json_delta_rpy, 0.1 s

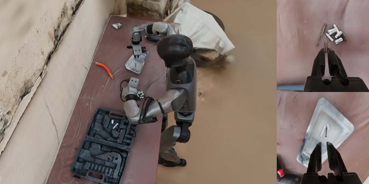R 263 -294 75, -7 17 -98, 95 30 -1, 10. L 225 -11 53, -7 -49 -87, -99 13 1, 6. Camera 73 674 1119, 10 -55 -83, -98 -19 1

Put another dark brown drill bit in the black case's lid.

{"right": {"grip": 0.11}, "left": {"position": {"x": 0.9, "y": 0.2, "z": 0.3}, "rotation": {"roll": 0.0, "pitch": -0.2, "yaw": 0.0}, "grip": 0.00}}
